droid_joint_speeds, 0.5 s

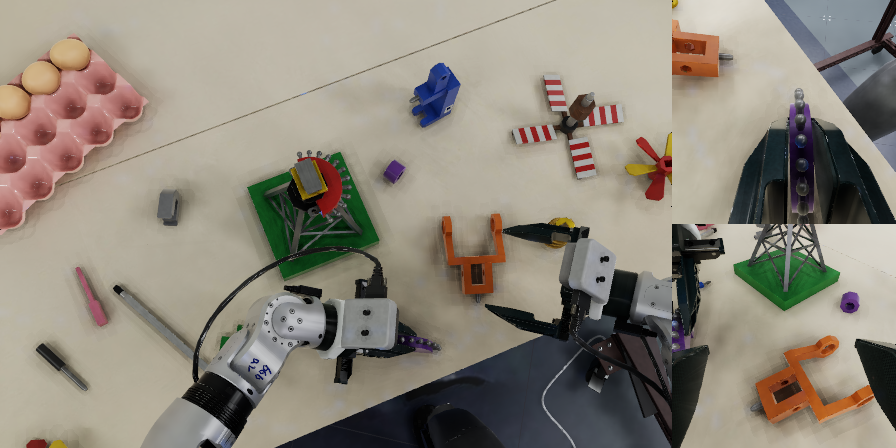R joints 9 -42 -18 -14 30 8 58, 234 -173 90, 57 76 -31, 81 -58 4, 82. L joints -58 32 -66 14 -29 -1 -56, 202 -53 36, -36 -79 -50, -91 42 0, 12. Camera 141 53 829, 26 -9 -96, -33 -94 0

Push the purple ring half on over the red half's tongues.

[0.00, 0.00, 0.00, 0.00, 0.00, 0.00, 0.00, 0.00, -0.01, 0.00, 0.00, -0.01, -0.01, 0.02, 0.01, 1.00]
